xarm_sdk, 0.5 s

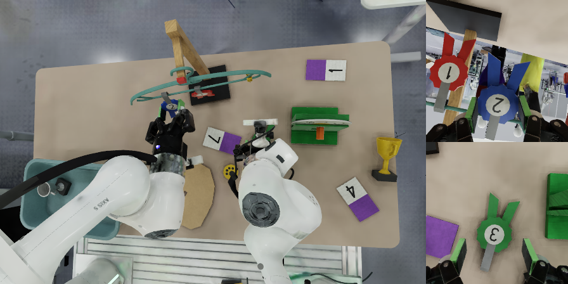R 509 -197 40, 42 1 -91, 0 -100 -2, 80. L 603 43 150, 88 11 -47, -24 94 -24, 57. Camera 467 -210 860, 5 19 -98, 1 -98 -19
right.set_servo_cartesian([509.4, -197.1, 39.7, -178.9, -24.9, -0.6])
right.set_gripper_position(778)
left.set_servo_cartesian([603.0, 43.4, 150.2, -153.1, 58.5, -142.3])
left.set_gripper_position(562)

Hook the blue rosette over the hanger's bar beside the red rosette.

right.set_servo_cartesian([515.0, -197.0, 19.5, -179.0, -25.8, -0.6])
left.set_servo_cartesian([614.3, 44.0, 143.5, -153.2, 58.6, -142.5])
left.set_gripper_position(171)
